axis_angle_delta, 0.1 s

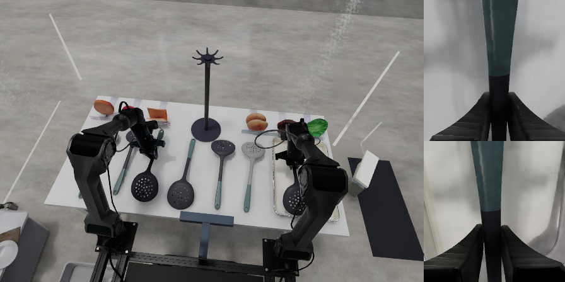R 325 -348 80, -11 -25 -96, 4 -97 25, 15. L 312 234 57, -22 -23 -95, 1 -97 23, 14. Camera -133 -40 913, 54 4 -84, 11 -99 3

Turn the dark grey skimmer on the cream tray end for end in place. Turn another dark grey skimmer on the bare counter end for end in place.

right position: -5.4 -1.3 4.0; rotation: 0.38 -0.81 -0.44 5.8; gripper: 0.0
left position: -5.4 1.5 -0.1; rotation: 0.26 0.06 -0.96 24.1; gripper: 0.0
